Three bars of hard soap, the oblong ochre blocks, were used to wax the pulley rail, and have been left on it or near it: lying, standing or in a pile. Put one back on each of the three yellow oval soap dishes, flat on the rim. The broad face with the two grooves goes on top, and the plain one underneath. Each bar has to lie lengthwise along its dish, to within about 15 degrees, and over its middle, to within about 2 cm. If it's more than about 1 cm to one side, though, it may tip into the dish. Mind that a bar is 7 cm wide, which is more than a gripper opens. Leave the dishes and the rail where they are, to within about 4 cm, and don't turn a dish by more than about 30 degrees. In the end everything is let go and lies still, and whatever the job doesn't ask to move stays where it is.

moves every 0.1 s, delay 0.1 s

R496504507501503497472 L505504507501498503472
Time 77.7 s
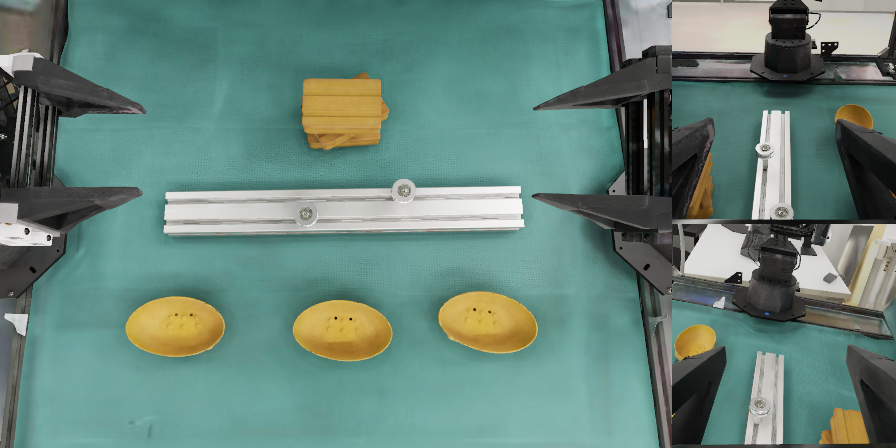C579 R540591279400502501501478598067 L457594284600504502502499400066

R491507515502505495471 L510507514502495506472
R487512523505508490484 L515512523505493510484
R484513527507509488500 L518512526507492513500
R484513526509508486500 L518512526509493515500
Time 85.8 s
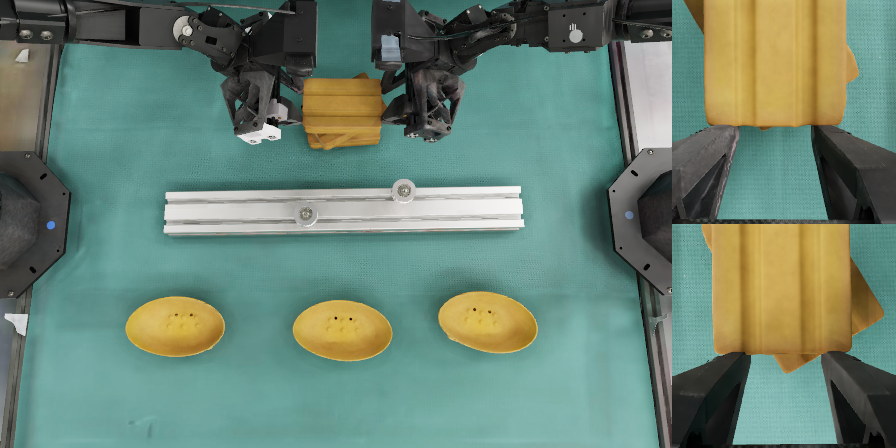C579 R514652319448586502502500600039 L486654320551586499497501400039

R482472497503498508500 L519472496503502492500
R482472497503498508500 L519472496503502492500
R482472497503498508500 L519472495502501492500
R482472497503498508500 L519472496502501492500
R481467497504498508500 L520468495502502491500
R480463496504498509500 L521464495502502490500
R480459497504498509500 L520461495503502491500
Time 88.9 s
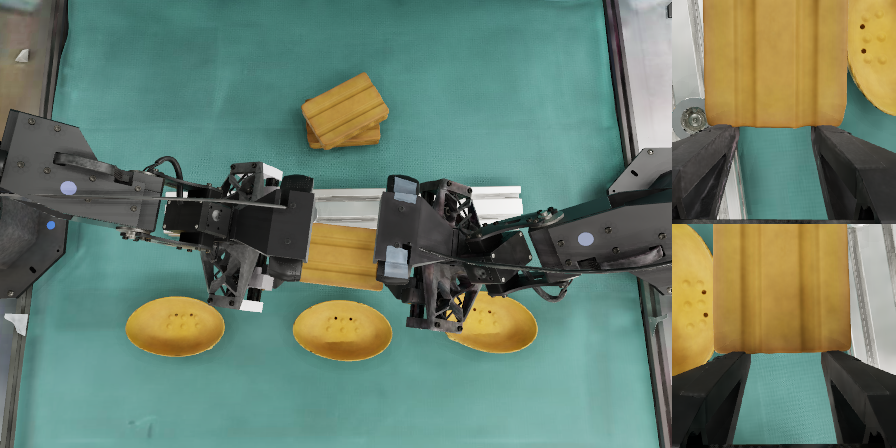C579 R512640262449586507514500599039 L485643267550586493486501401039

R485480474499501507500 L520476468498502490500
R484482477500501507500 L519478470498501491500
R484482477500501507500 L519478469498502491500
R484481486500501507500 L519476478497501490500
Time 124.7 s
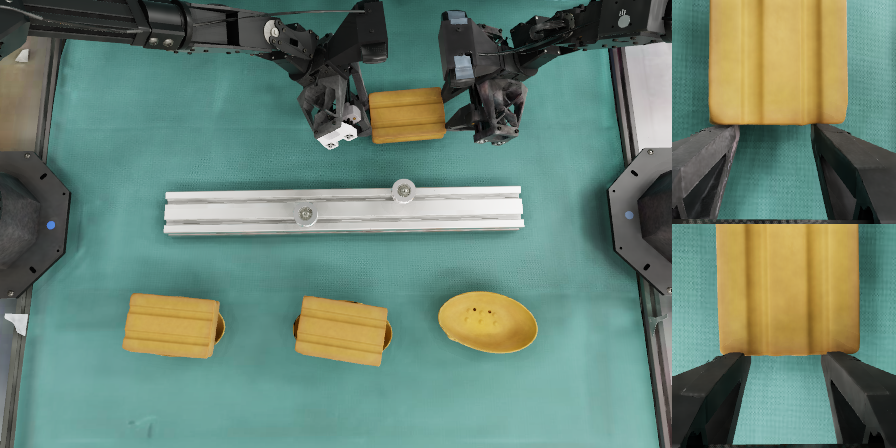C579 R537662320455589498494500600038 L510664319560579487505480402038

R489470486501499504500 L522433487503502489500
R493468482501500503500 L522430481503503489500
R496466473500501503500 L525427473502504489500
R495474476501500503500 L524434475502503490500
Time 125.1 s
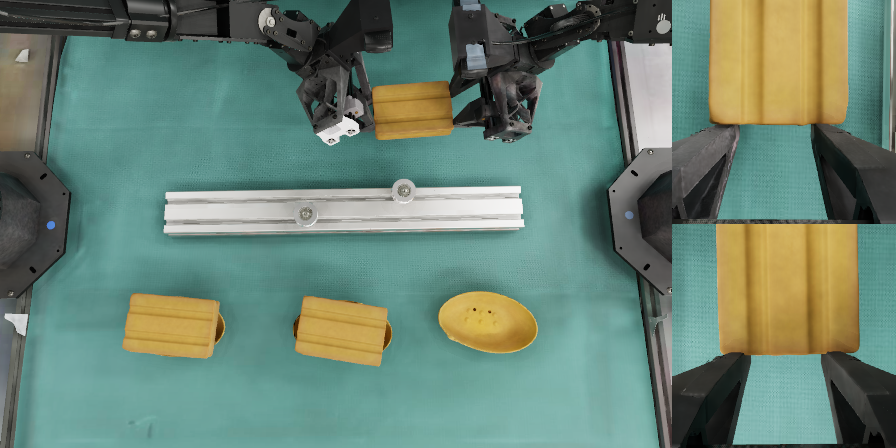C579 R538652316454589499496499600038 L511655317560579486504480402038

R496475474501500503500 L524435472502503490500
R499475469500502503500 L525436467502504489500
R501474462500503504500 L527433460502505489500
R498481471500502504500 L524442468502504489500
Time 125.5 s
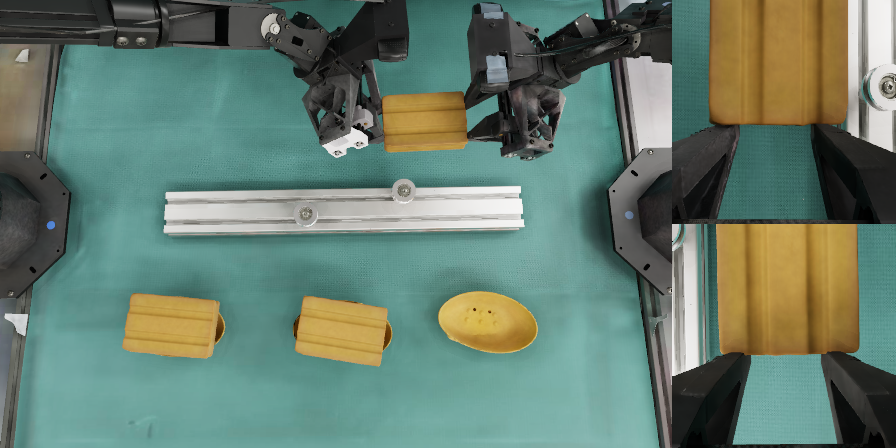C579 R541645308455589500499500600038 L513648309559579484501480402038

R499485470501502504500 L523445467502504489500
R500486467501504504500 L525446464501504488500
R498489473501502504500 L522448468501503489500
R498492472501501504500 L523456466500503490500
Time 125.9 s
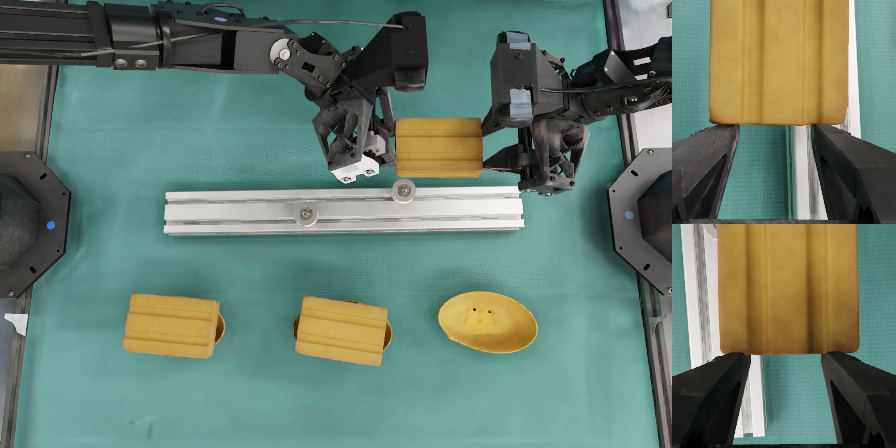C579 R544641297455589502504500600038 L516644299558579481496480402038

R499493469500503504500 L524463466500503491500
R498494474501502504500 L523464470500503491500
R499495472501501504500 L523467466500503491500
R500495469501502504500 L524468465500503491500
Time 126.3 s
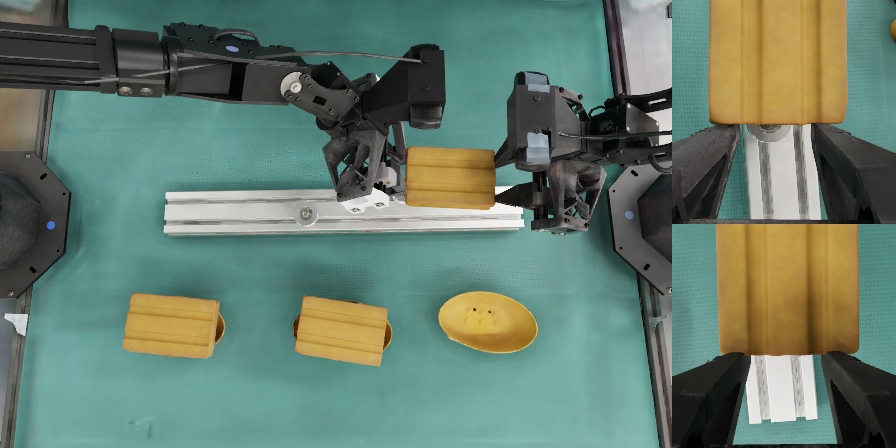C579 R546641287455589503508500600038 L519643290558579479492480402038

R498495472501501504500 L522468468500503491500
R499495470501501503500 L523468466499503491500
R501496469501502503500 L524467466499503491500
R500496473501500503500 L522467470499503491500
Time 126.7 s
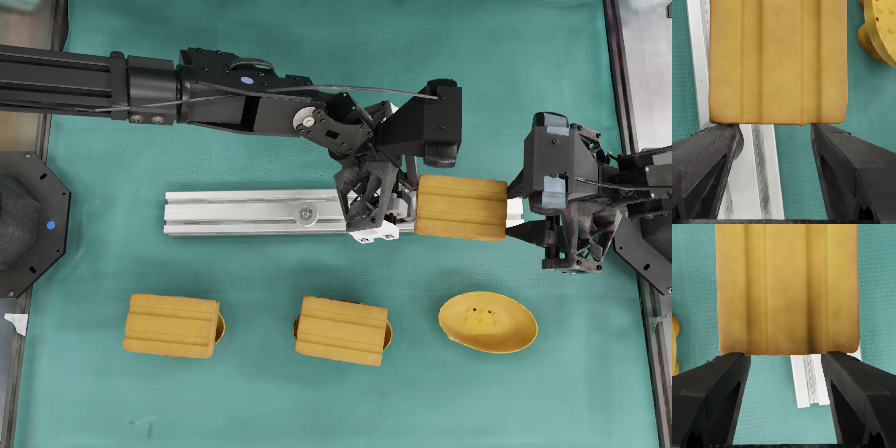C579 R549641276455589505513500599038 L522643281557579477488480403038

R499495471501500503500 L522466467499503491500
R499495468502502503500 L523467467499503491500
R497494473502501503500 L520467469499502492500
R497495470502500503500 L520468467499503492500
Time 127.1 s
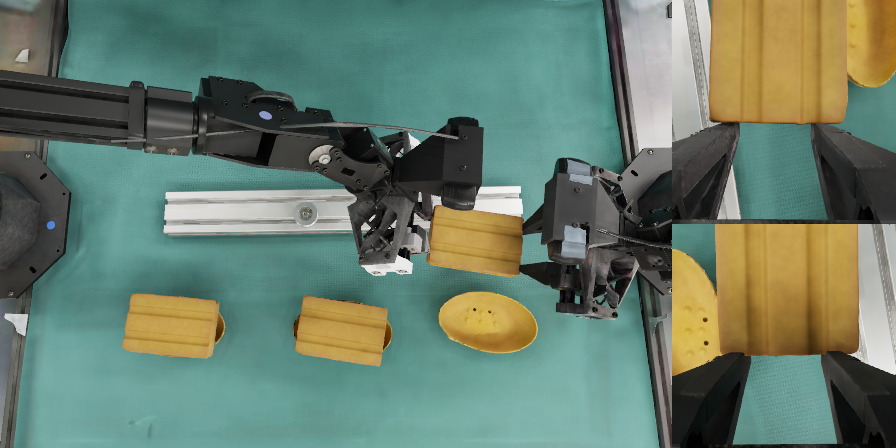C579 R553641265456589507517501599038 L525642271556578474484480403038

R498497468502503503500 L521470466499504492500
R496496473502502503500 L519469469498503492500
R496498474502501503500 L518471469498503492500
R496501476502502503500 L518473471499503492500
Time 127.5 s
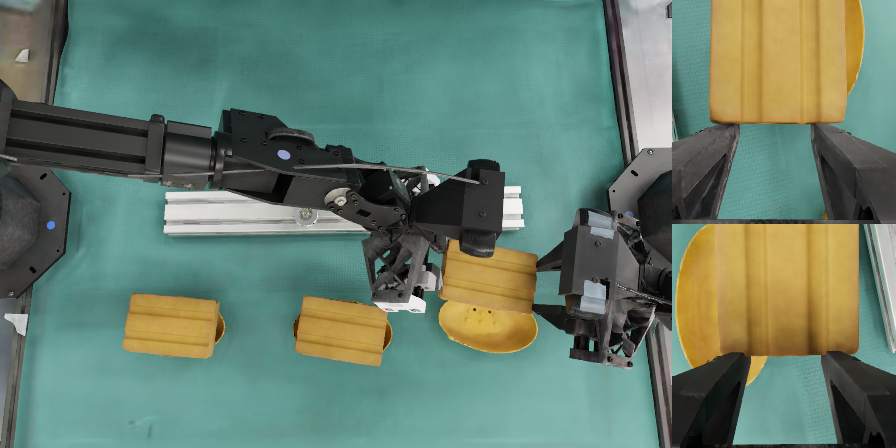C579 R555642255456589509521500598038 L528643262556578472480480404038

R496501476502502503500 L518473471498503492500
R494499484502500503500 L515470477498502492500
R492502489503500503500 L514473482498501492500
R492504491503500503500 L514474484498501492500
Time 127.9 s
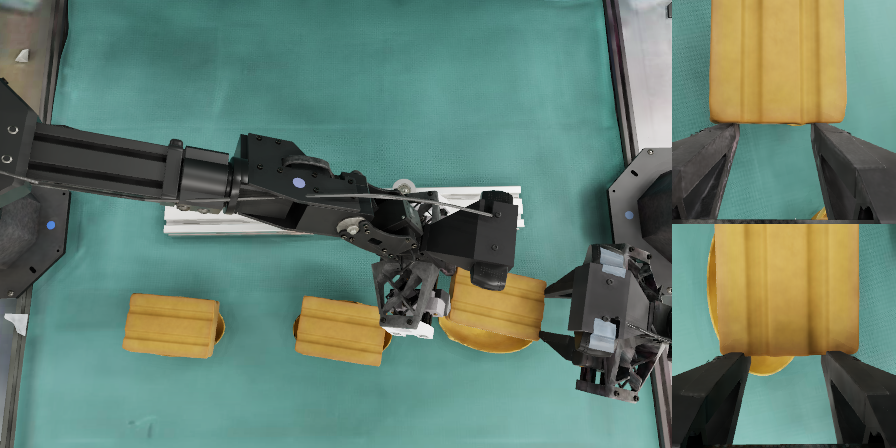C579 R557644247456589511523500597038 L530644256555578470477480405038

R492504491502500503500 L515474484498500491500
R492503492502500503500 L514473485498500491500
R491503493502500503500 L514472485498500491500
R491502494501500503500 L514471486498501492500
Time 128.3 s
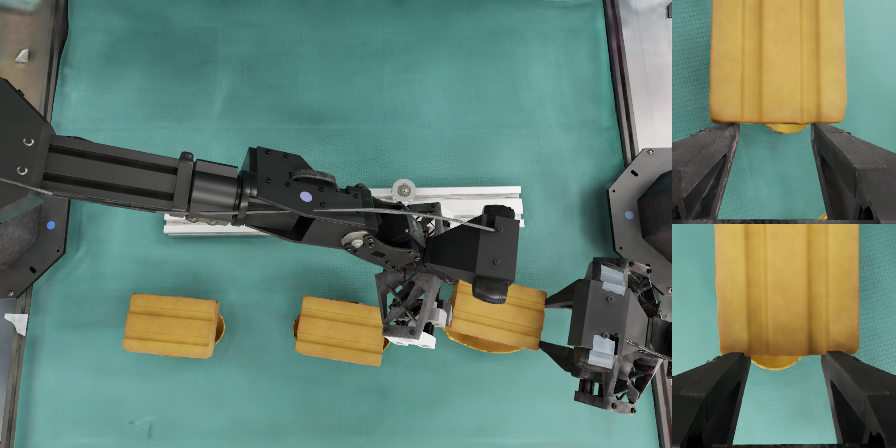C579 R558646245456589512525499597038 L531647253555578470476480405038

R491503494 L514470486498501492500
R491503495502500503500 L514470487498500491500
R490501497502500503500 L513468488498500491500
R490498498502499503500 L512467490498500491500
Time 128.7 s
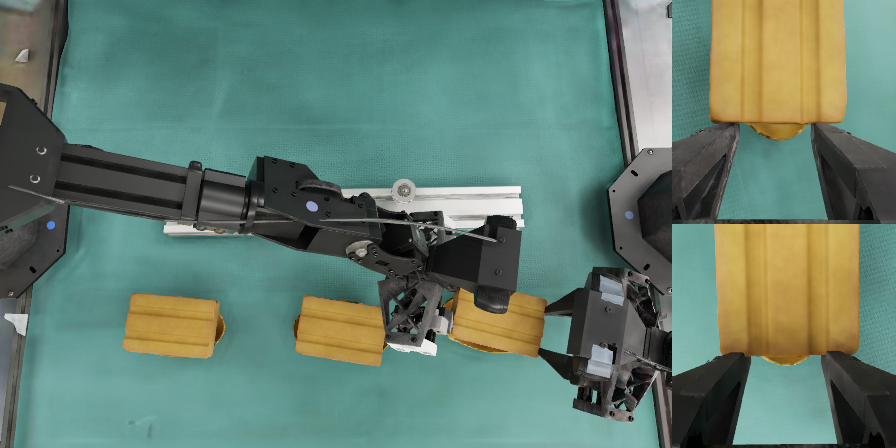C579 R559648243456589512525499597038 L532649251554578469475480405038

R489496499502499503500 L512465491498500491500
R489496500502499503500 L512465491498500492500
R489496500501499503500 L512465492498500492500
R489496500501499503500 L512465493498500491500
R489496501502500503500 L512465493498500491500
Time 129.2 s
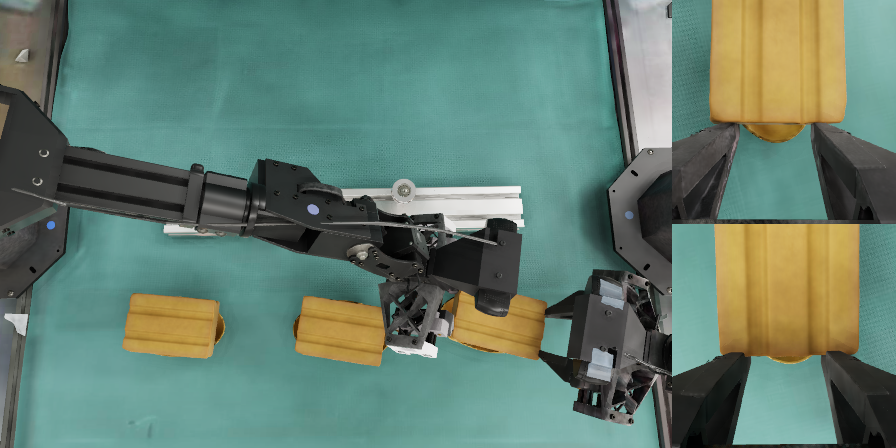C579 R559649242456589512525499597038 L532649251554578469475480405038

R489496501502500503500 L512466493498500491500
R489496501502500503500 L512465493498500491500
R489497501502500503500 L512466493498500491500
R488496501501500503500 L512465493498500491500
R489496501502499503500 L511465493499500491500
R489496502502499503500 L511465494499500491500
R489501504502500502500 L511471493499500492500
R489507506 L511476493499500493500
R490509506 L510479494499500493500
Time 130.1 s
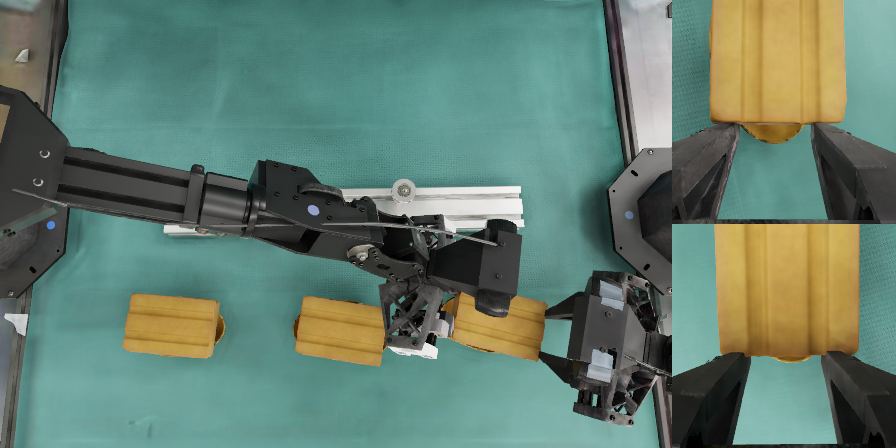C579 R559649242456589512525500597038 L532650250554578469475479405038

R491509508503500501500 L511478495499500493500
R491508508503500501500 L510478496499500493500
R492508508503500501500 L508480496499500493500
R493507507503500501500 L507481496499500494500
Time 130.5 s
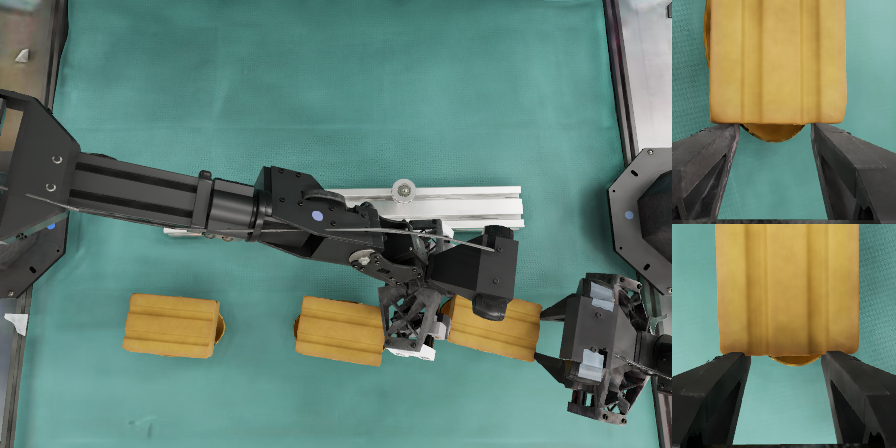C579 R559652241457590511525500597038 L532653250553579469475479405038

R495506507503500501500 L505482497499500495500
R497505505 L503483497499500496500
R498505505503500500500 L502485498499500497500
R502504504503499500500 L499479499500500496500
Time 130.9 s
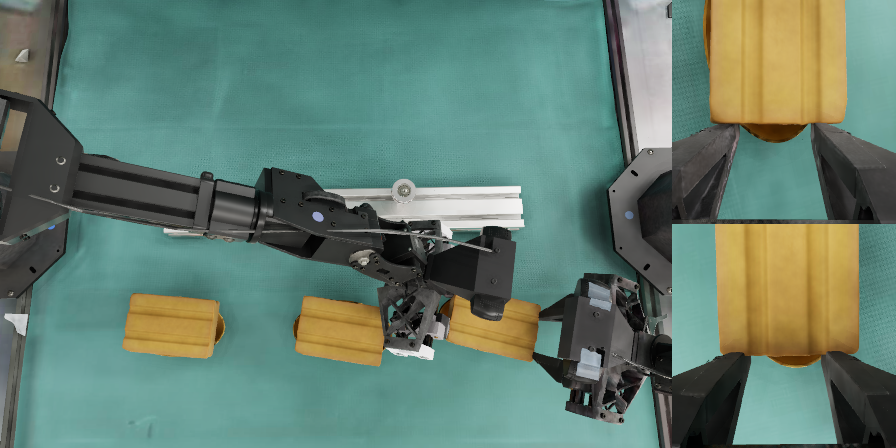C579 R559653241456589511525500597038 L532654250553579469475479405038

R505503503 L497473499499500495500
R509500501 L494469500499501495500
R512497499 L493463501499501494500
R513491500498497501500 L490455502499500494500
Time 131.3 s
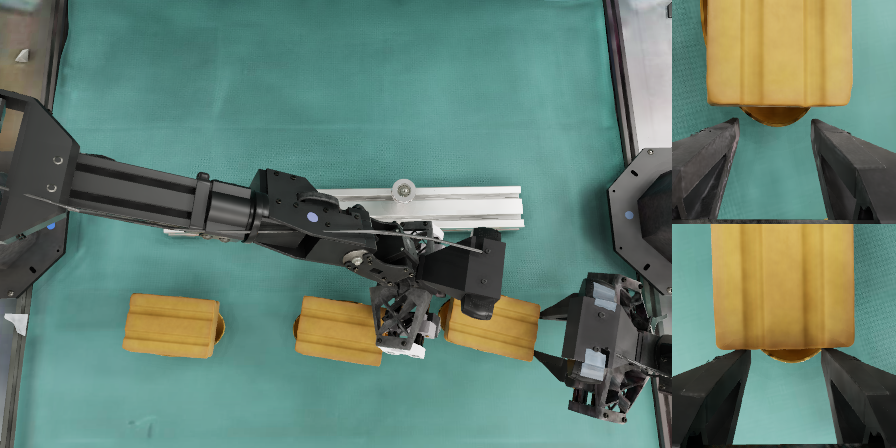C579 R560652241456589512525499597038 L529656250551580469475479405038

R512487502495496503500 L487452501499500494500
R509482506493496505500 L480449502500500494500
R507481508493495506500 L473449505500500495500
R505482508494496505500 L472451505500499495500
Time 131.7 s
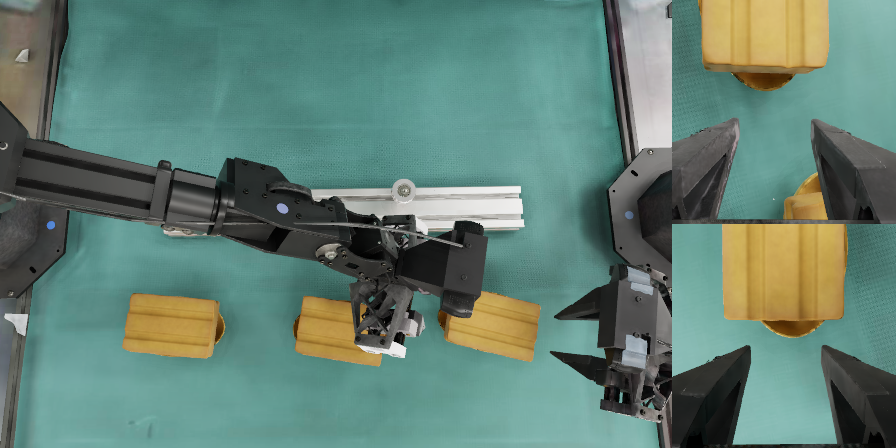C579 R564646242452588503523509597038 L522649251552580469475480405038

R503484509495496504500 L470454506500499496500
R501485511495497504500 L467458507500499496500
R499487512495498504500 L468461508500499497500
R498488512496499504500 L467463508500499497500
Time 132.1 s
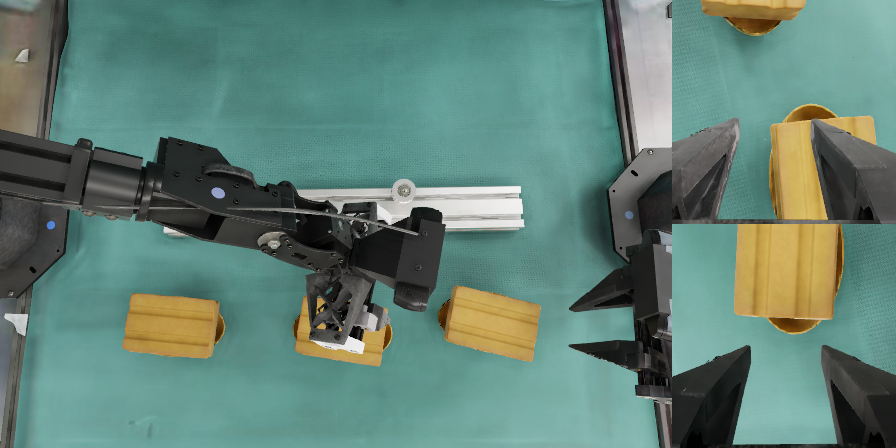C579 R565638244446584492517520596038 L511642253551581470475481405038

R497488512497499504500 L464465510500498497500
R497490511498500504500 L466467510500498496500
R495491512499500504500 L466469510500498496500
R494490512500500504500 L464471511500498497500
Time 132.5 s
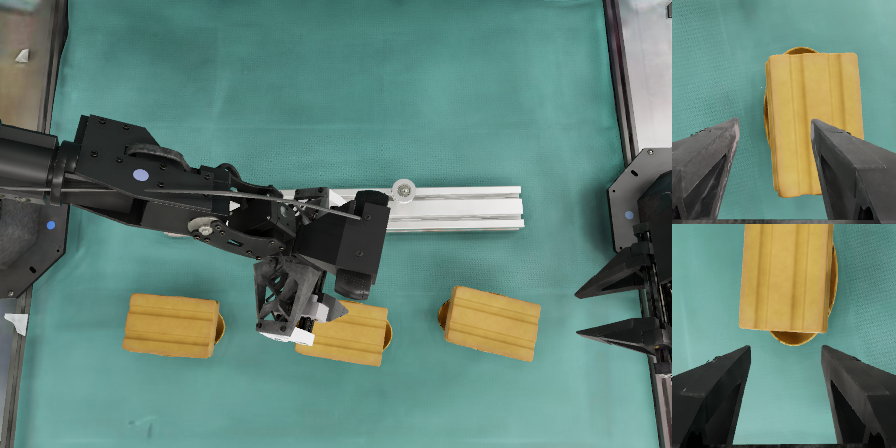C579 R564632248441580487516527595038 L499636256551581472476482405038

R494491512500501503500 L465473510501498497500
R492491512501501503500 L464475511501498496500
R491489512501501503500 L462477511501498496500
R490488511501501503500 L464479510500498496500
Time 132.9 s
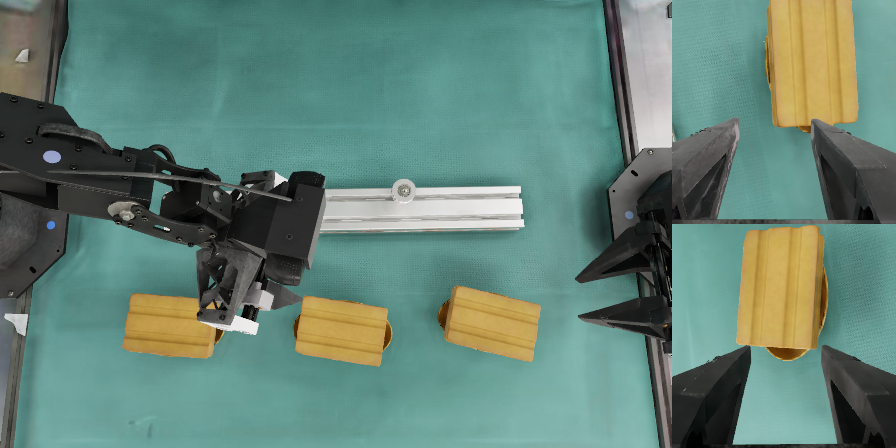C579 R563628252438577486515530594038 L486631259552582474478484404038

R488488511501502503500 L464480510500498496500
R487487511502502503500 L462482511500497496500
R488488510502502503500 L464483511501497496500
R486489511503503502500 L464486511501497495500
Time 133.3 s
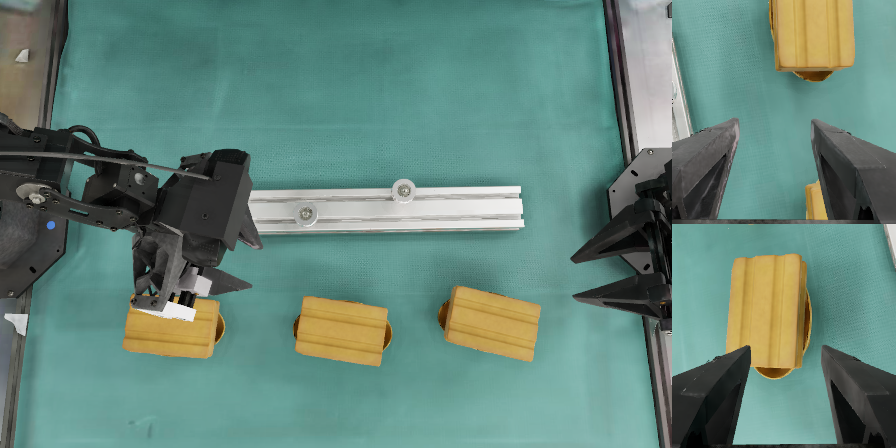C579 R560625257435575488517530594038 L473627263554581476479485403038

R485490512504503501500 L462488512501497494500
R485492513504503500500 L464490511501497495500
R483496513505503497500 L466493512501496495500
R482498512505503496500 L468496512500496495500
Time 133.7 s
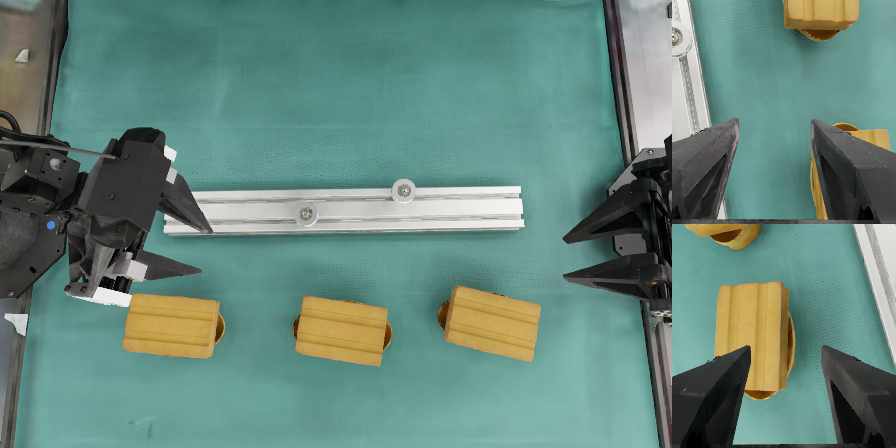C579 R557622262434575493520527594038 L461624267558578479482488402038

R482500512505504496500 L471498511500496496500
R485500509504503496500 L476499509500497497500
R485505506504502495500 L485503506500498499500
R486508504504502494500 L493506505500498501500
